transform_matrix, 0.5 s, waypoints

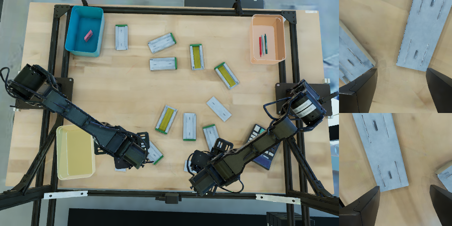R -262 -145 41, 1 1 -100, 93 -38 0, 52. L -191 175 39, 1 0 -100, -14 99 0, 52. Camera -246 18 1004, 18 0 -98, 2 -100 1
right matrix: 0.378 0.926 0.006 -0.262 0.926 -0.378 0.007 -0.145 0.009 0.003 -1.000 0.041; gripper: 0.052
left matrix: -0.991 -0.135 0.006 -0.191 -0.135 0.991 0.005 0.175 -0.007 0.004 -1.000 0.039; gripper: 0.052

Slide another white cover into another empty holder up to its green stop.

right matrix: 0.115 0.993 0.008 -0.276 0.993 -0.115 0.006 -0.138 0.007 0.007 -1.000 0.036
left matrix: -0.997 0.072 0.003 -0.200 0.072 0.997 0.000 0.190 -0.003 0.000 -1.000 0.034
